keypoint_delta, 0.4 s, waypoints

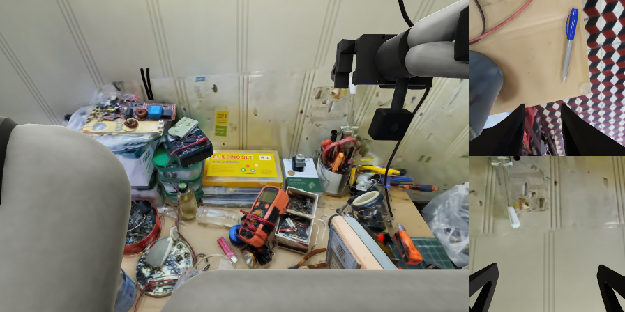R 219 191 383, 1 62 79, -100 -1 2, 89. L -305 549 31, -8 100 0, -26 -2 -97, 33. Base. Camera 681, -1 72 70, 100 1 0

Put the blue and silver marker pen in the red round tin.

L503582448490500501498500507 B500500500
